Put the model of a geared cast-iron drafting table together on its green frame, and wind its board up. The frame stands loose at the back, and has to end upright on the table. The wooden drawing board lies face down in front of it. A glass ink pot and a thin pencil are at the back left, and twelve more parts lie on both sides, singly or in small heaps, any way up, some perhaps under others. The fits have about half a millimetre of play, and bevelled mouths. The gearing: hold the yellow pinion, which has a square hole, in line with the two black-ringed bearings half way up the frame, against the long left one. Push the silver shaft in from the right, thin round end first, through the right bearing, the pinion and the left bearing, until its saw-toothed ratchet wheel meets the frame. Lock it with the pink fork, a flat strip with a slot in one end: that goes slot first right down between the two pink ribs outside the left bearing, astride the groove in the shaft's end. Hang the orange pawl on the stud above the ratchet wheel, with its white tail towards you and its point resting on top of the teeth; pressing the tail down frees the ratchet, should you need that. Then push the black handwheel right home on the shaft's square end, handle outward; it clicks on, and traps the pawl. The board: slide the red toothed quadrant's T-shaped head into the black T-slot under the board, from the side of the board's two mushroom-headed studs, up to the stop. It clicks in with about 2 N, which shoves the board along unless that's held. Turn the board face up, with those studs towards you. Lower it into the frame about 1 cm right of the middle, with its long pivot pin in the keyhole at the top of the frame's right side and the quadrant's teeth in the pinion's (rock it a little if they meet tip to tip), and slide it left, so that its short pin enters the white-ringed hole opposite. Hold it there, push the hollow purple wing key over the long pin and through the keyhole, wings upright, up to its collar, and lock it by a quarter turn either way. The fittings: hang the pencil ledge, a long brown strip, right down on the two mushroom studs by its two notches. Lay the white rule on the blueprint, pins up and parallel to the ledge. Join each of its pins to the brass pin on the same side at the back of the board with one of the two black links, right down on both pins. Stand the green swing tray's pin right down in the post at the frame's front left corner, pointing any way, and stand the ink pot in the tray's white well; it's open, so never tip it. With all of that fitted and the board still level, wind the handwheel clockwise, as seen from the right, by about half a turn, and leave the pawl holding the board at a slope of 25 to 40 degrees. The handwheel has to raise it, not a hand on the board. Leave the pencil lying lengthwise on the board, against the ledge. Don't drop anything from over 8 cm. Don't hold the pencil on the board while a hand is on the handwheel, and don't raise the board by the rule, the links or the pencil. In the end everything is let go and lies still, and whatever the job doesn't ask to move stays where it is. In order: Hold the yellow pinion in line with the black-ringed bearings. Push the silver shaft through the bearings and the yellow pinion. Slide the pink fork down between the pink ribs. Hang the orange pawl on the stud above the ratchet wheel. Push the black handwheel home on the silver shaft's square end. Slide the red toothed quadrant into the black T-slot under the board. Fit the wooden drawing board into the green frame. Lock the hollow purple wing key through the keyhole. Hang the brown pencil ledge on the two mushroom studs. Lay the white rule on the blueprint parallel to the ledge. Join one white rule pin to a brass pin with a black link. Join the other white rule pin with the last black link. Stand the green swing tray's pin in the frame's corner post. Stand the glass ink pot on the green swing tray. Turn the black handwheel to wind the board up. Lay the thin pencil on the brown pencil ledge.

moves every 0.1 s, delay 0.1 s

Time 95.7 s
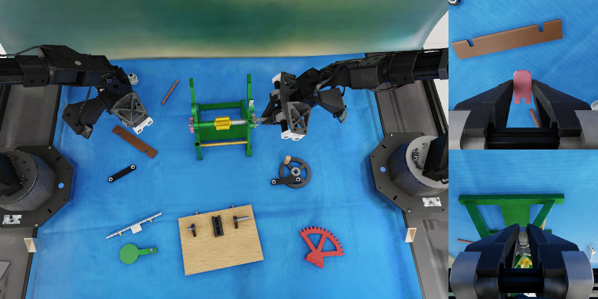C569 R525673337452588496508500400008 L443681340500600500431500572019

R496498500
R496499500
R496499500
R496499499
R496499500
R496499500 L501501505502496498490
R496498500 L502502510504493497490
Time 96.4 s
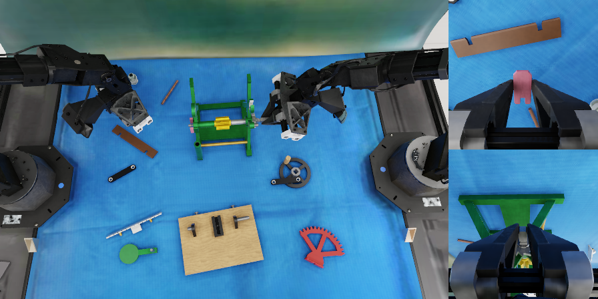C569 R525673337452588496508500400008 L443680341500600500431500572019

R496499500 L504503518508488494490
R496499500 L504504521509485493490
R496499500 L504504523510483492490
R496499500 L504504523510483491490
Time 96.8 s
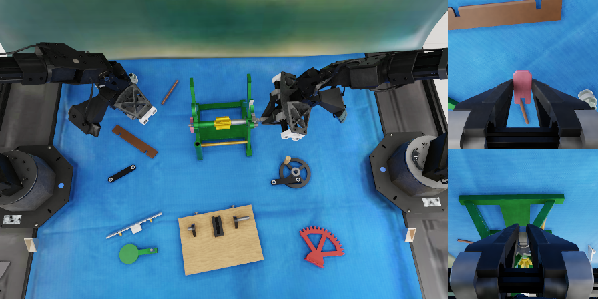C569 R525673337452588496508500400008 L446680349507599512419499559019

R496499500 L504504522509483490490
R496499500 L504503522509484489490
R496498500 L505502521508484488490
R496499500 L506501520507484487490
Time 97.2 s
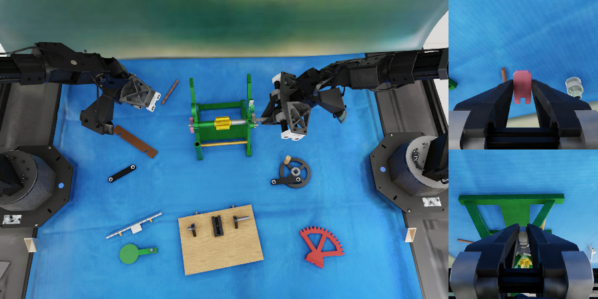C569 R525673337452588496508500400008 L448680358517595526409505541019

R496499500 L507500518506485485490
R496498500 L507499517505486485490
R496499500 L508498516504486484490
R496499500 L509497514503487483490
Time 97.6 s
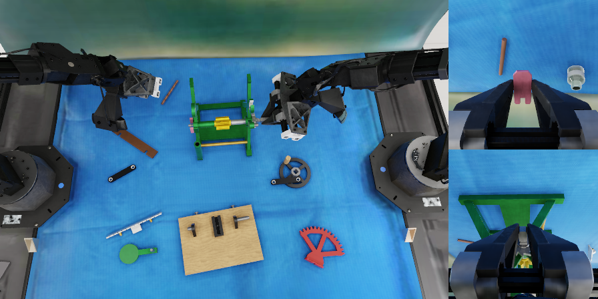C569 R525673337452588496508500400008 L451678365528588538405520524019

R496499500 L509497511501488482490
R496499500 L509497510500488481490
R496499500 L510496508499489481490
R496499500 L511496505498490480490
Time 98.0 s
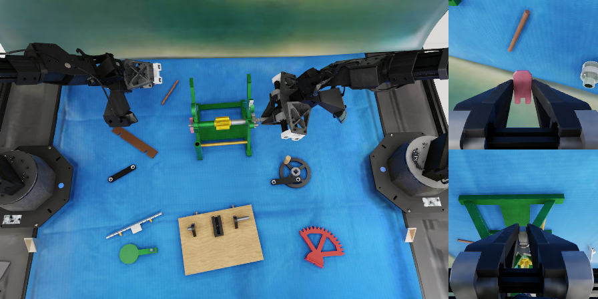C569 R525673337452588496508500400008 L455675370542579546410541512019

R496498500 L512496502496491480490
R496499500 L511495501494491479490
R496499500 L511495498492493479490
R496498500 L510495496491496480490
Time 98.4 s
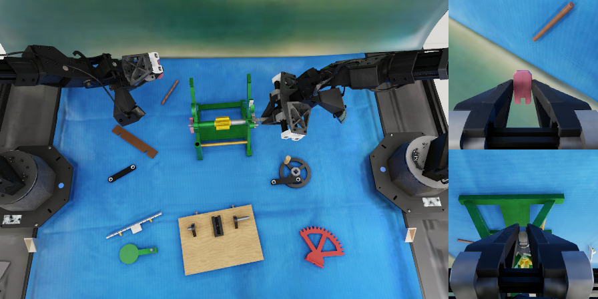C569 R525673337452588496508500400008 L460671372556567549423564498019

R496499500 L510494492491499481490
R496499500 L510495489490499482490
R496498500 L511495487488498481490
R496499500 L509495486486498481490
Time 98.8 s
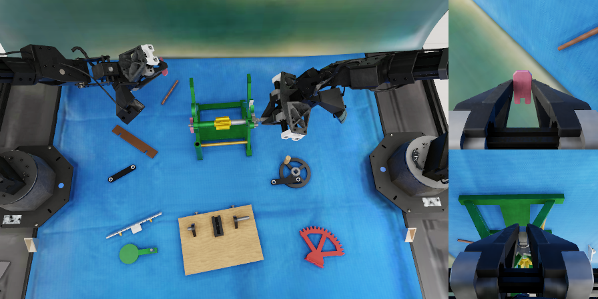C569 R525673337452588496508500400008 L464667370569557544440580491019

R496499500 L507495484484499482490
R496498500 L507495482483500482490
R496499499 L506495480483501484490
R496499500 L506494479482502484490
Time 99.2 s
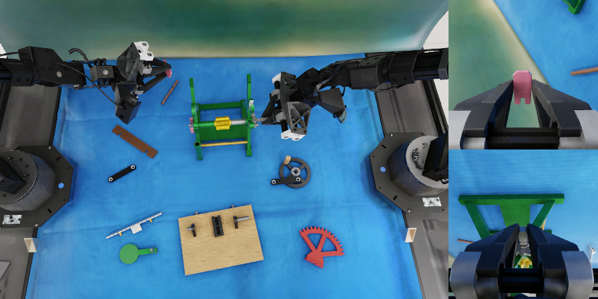C569 R525673337452588496508500400008 L467663366581547536459588476019

R496498500 L504495477481503485490
R496498500 L503494477480503486490
R496499500 L502495476479503487490
R496499500 L501495475479504488490
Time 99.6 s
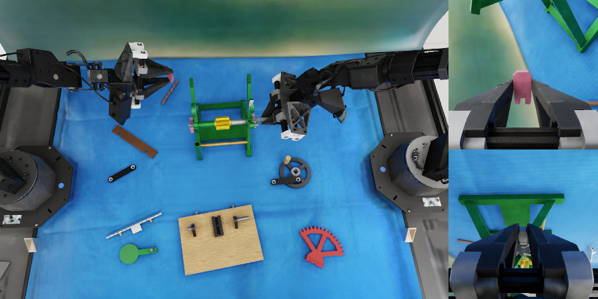C569 R525673337452588496508500400008 L469660359589538524474587459019

R496499500 L499494474478505488490
R496499500 L498494473478505489490
R497499500 L498494473478505490490
R496498500 L498494473477506491490
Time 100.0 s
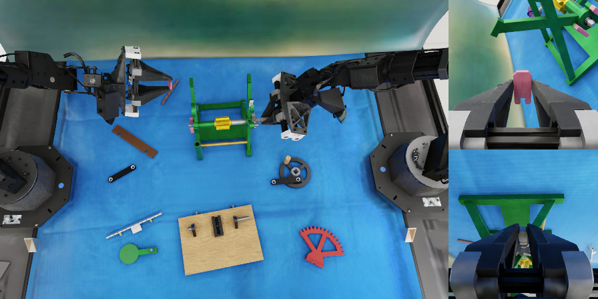C569 R525673337452588496508500400008 L470656352595529511483579441019

R497499500 L498494473477506492490
R496498500 L498496474476505493490
R496498500 L499497475476505493490
R497499500 L501497476476504493490
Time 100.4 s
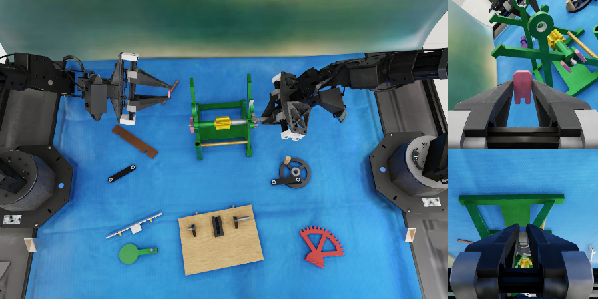C569 R525673337452588496508500400008 L470653344598520499486564424019

R497499500 L503497477475503493490
R497499500 L505498478475502493490
R496498500 L509500478475501494490
R496498500 L511501480475499494490
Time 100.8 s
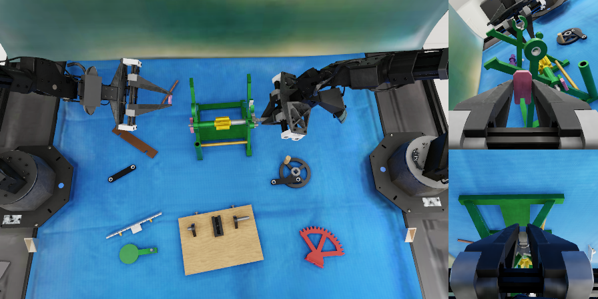C569 R525673337452588496508500400008 L472652339599510493490543410019

R497499500 L514506483475496495490
R497499500 L516510487477494495490
R497499500 L511509490484495497490
R496498500 L508510492487495498490
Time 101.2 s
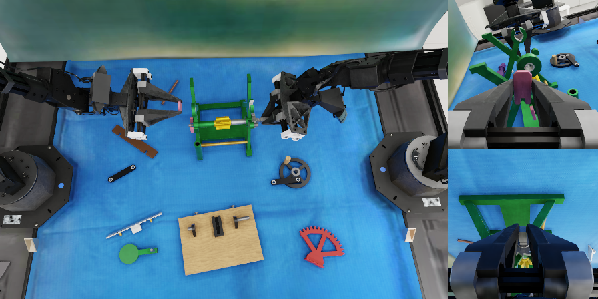C569 R525673337452588496508500400008 L478653335600501497497522403019

R496498500 L505511493488495499490
R497499500 L505512493488495500490
R496498500 L504512492489496500490
R496498500 L503509493491497500490
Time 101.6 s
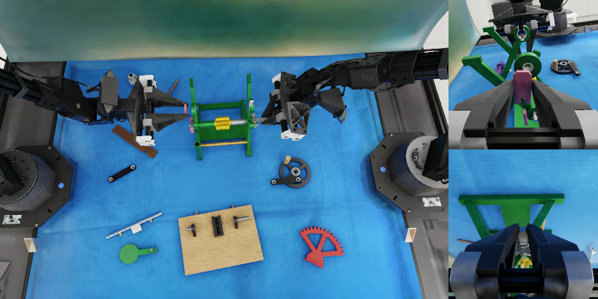C569 R525673337452588496508500400008 L481656335600500504504511401019

R496499500 L501509493492498500490
R497499500 L501510494493497500490
R497499500 L501510494493497500490
R496498500 L500509492494498501490
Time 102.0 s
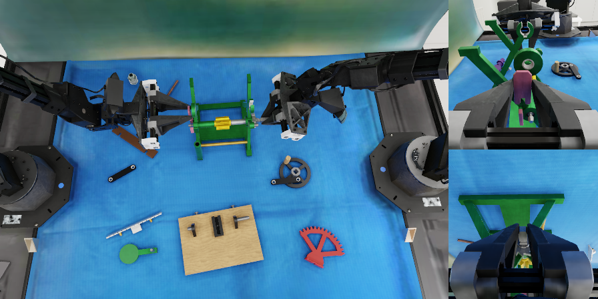C569 R525673337452588496508500400008 L482658335600499508508505400019

R497499500 L499506493496500501490
R497499500 L498504494497500501490
R496499500 L497504495
R497499500 L497504494
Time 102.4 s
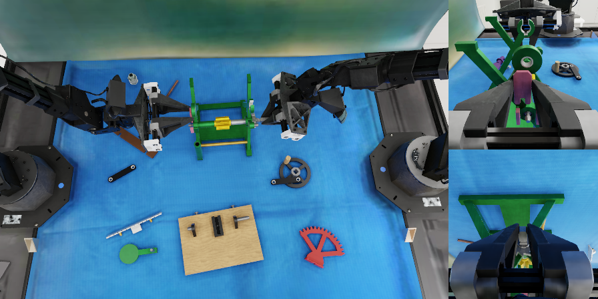C569 R525673337452588496508500400008 L482659335600500509509503400019

R497499500 L497504494
R496498500 L498502495
R497499500 L499502497
R496498500
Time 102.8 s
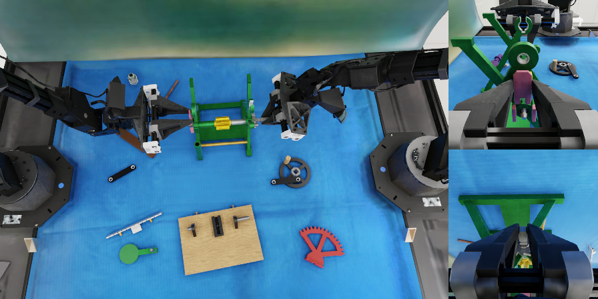C569 R525673337452588496508500400008 L482659334600500509509502400019

R497499500
R497499499
R497499500
R496498500
R496498500
R496498500
R497499500
R497499500
R496498500
R497499500 L500500501499500498490
R497499500
R497499500
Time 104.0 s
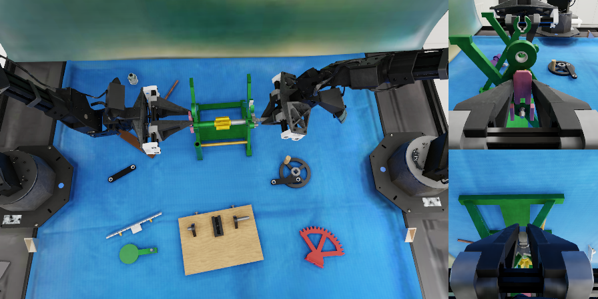C569 R525673337452588496508500400008 L482660333600499508508501400019

R497499500
R497499500 L500501501
R496498500 L500503502
R497499500 L501503501
R497499500 L501503502
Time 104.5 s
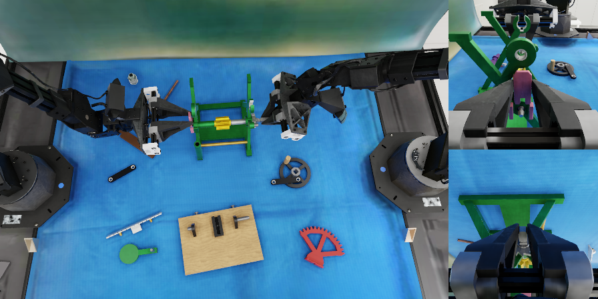C569 R525673337452588496508500400008 L482661333600499508508500400019

R496498500 L501502501
R497499500 L501502502
R497499500 L501503501
R497499500 L501503501
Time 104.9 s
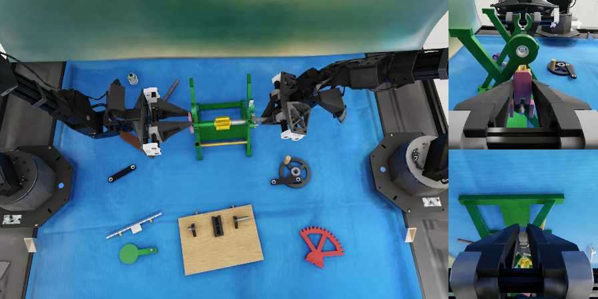C569 R525673337452588496508500400008 L482661333600499509509499400019

R496498500 L501503500
R497499500 L501503500
R497499500
R497499500
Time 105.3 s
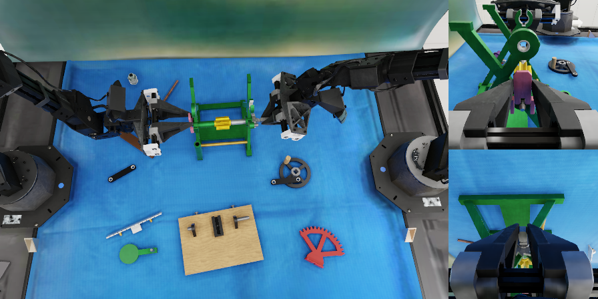C569 R525673337452588496508500400008 L481663334600499509509499400019

R496499499 L502499500
R496498500 L502499500
R497499500
R497499500
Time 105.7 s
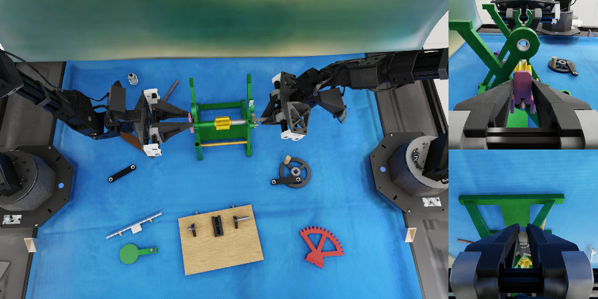C569 R525673337452588496508500400008 L482663333600499509509500400019

R496498500
R497499500
R497499500
R497499499
R496498500
R497499499
R497499500
R497499500 L500501501
R497499500 L501502500500500499490
R496498500 L501502500501500497490
R497499500 L501502500501501496490
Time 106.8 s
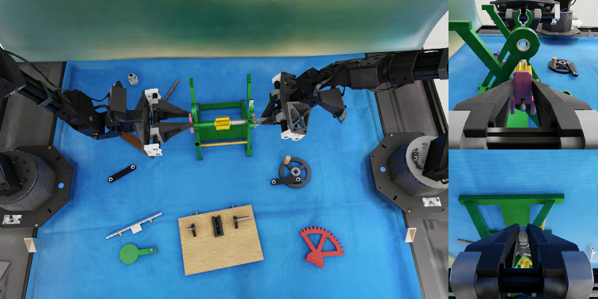C569 R525673337452588496508500400008 L482663334600498508508500400019

R497499500 L501502500500501497490
R497499500 L500503500
R497499500 L500503500500499500490
R497499500 L500503501501497500490
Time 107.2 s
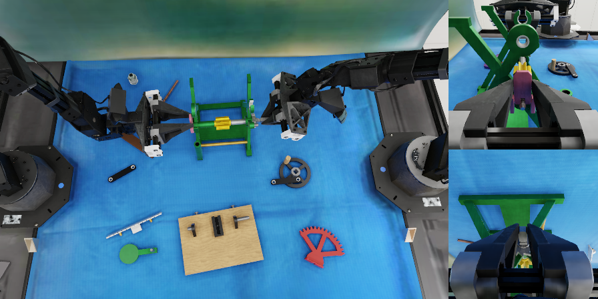C569 R525673337452588496508500400008 L482664333600495508508500400019

R496498500 L501502500501494500490
R497499500 L500503500500492500490
R497499500 L499503501500495501490
R497499500 L499504500499500501490
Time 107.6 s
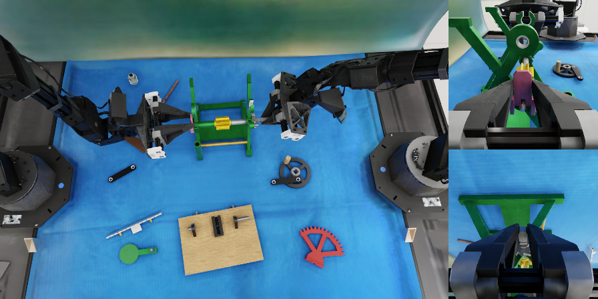C569 R525673337452588496508500400008 L482664334599494514514501401019

R497499500 L499504499499504501490
R497499500 L499504499499505501490
R497499500 L499503499500505501490
R496498500 L499503500499504501490
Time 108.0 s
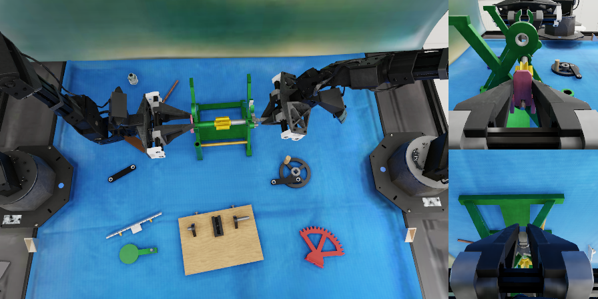C569 R525673337452588496508500400008 L482664333599494510510502401019

R496498500 L499504500
R497499500 L499505500
R497499500 L498504500
R497499500 L498502500
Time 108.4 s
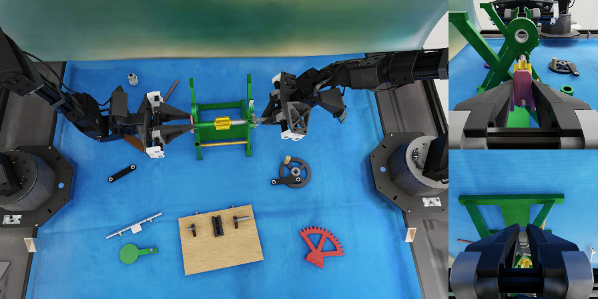C569 R525673337452588496508500400008 L482665333600494508508502400019

R497499500
R497499500
R497499500
R497499500
R497499500 L499502500
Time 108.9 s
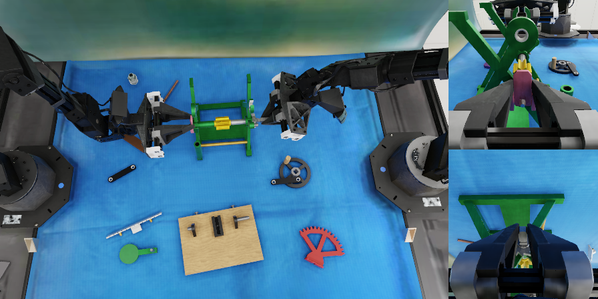C569 R525673337452588496508500400008 L482665333600494507508502400019

R497499500
R497499500
R497499499
R497499499
R497498500
R497498500
R497498500
R497498500501500501516 L500500500500500500521
R497498500500500501516 L500500499500500500521
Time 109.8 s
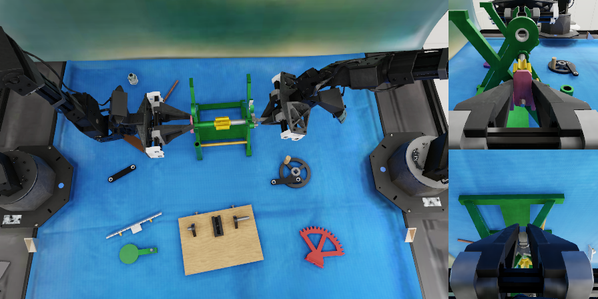C569 R525673337452588496508500400010 L482665333600494507507501400023

R498499499500500500513 L500500501500500500515
hold
hold
hold
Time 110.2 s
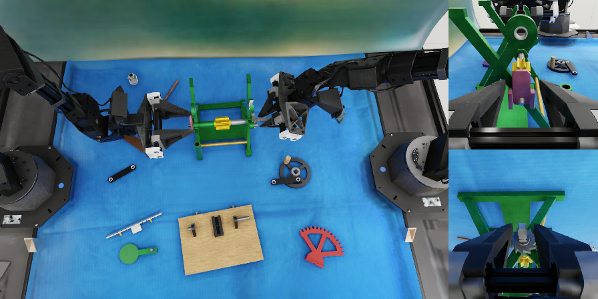C569 R524673337452588497508501400023 L482666333600495507507501400038

hold
R505495501
R509490501
R511485501
R512485502
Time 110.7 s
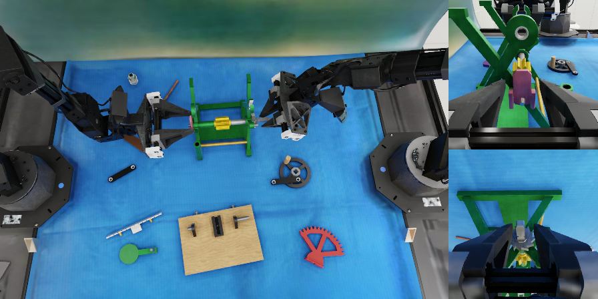C569 R525670337452588496509501400023 L482666333600495507507501400038

R512488502
R511491502
R509495501
R509496501
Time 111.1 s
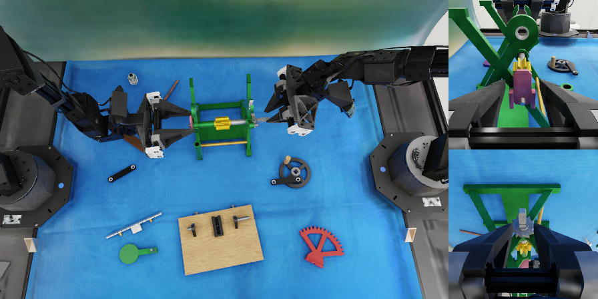C569 R527666337452587496509501400023 L482666333600495507507501400038

R509496500
R509494501
R510496500
R508498501
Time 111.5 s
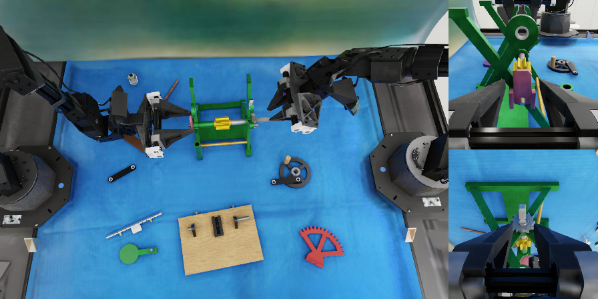C569 R528663337451587496509501400023 L482666333600495507507501400038

R506501500
R505502501
R505503501
R505503501
R504502500
R503501500
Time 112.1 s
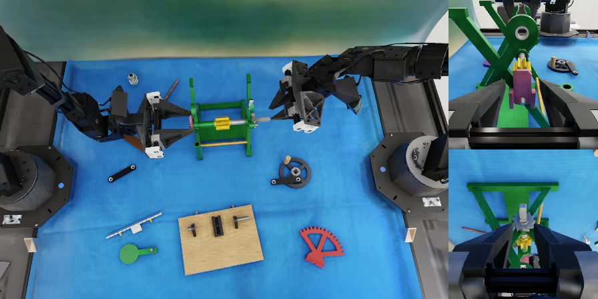C569 R529663337452588496509501400023 L482666333600495507507501400038

R502501500
R502501500
hold
hold
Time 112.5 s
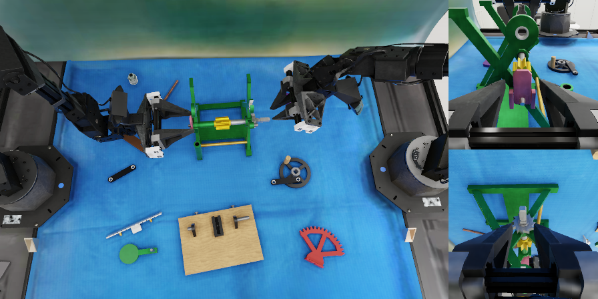C569 R530663338452588496508501400023 L482666333600495507507501400038

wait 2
R502502501501497498500 L492501500
R504503503502494496500 L484501500
R505505505504489494500 L472503500
R506506508505485493500 L464505499
R506506510506483492500 L473512497499500503510
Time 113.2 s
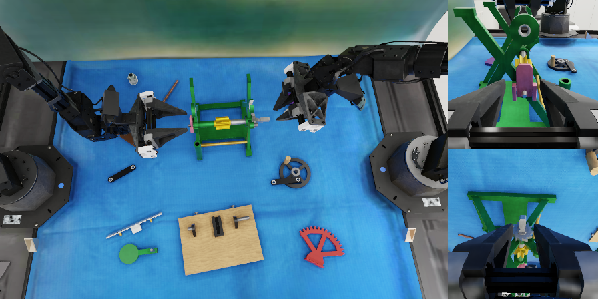C569 R533665338459591495520503402023 L475665334600493507508501400038

R506507512506483492500 L486520496499500506510
R507508512506483491500 L494518494499500506506
R507509514506483491500 L497510495499500504500
R508511514506482490500 L497506495
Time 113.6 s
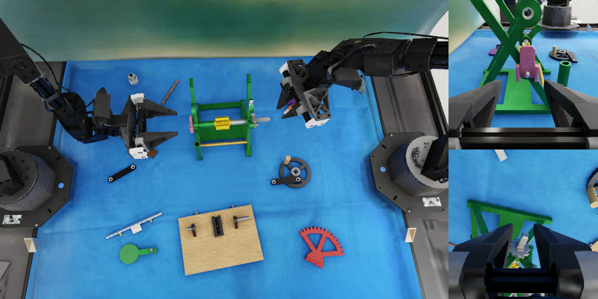C569 R536669342470595494540507408023 L472669334600497509509501400048

R508511515506482490500 L498505495
R508512515505483490500 L498505494
R507511515504485491500 L498504494
R504508512503489493500 L498504495
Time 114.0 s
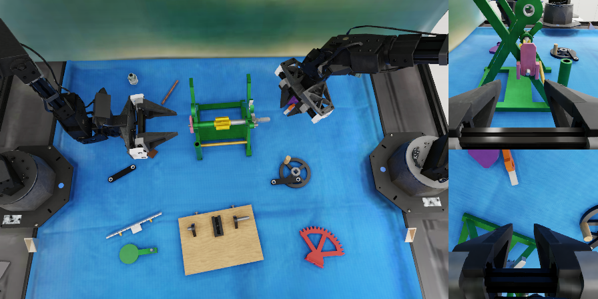C569 R540674346483598495558506419023 L472670334600498509509500400048

R503505511503490494500 L498503497
R502504510503491495500 L499502498
R502504510503492496500 L500500499
R501503509502493496500
